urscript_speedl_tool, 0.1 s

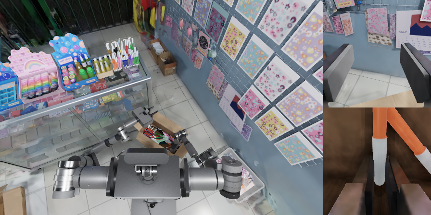R 181 1665 459, 8 99 -8, 58 2 81, 8. L -28 1147 612, 74 25 62, 64 0 -77, 38. Camera 1101, 2 88 48, 100 -2 0

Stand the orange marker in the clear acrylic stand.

speedl(in_tool([-0.008, -0.013, 0.004, 0.03, -0.02, 0.00]), a=5) # right
rq_move(255) # right
speedl(in_tool([0.000, 0.000, 0.000, 0.00, 0.00, 0.00]), a=5) # left
rq_move(133) # left
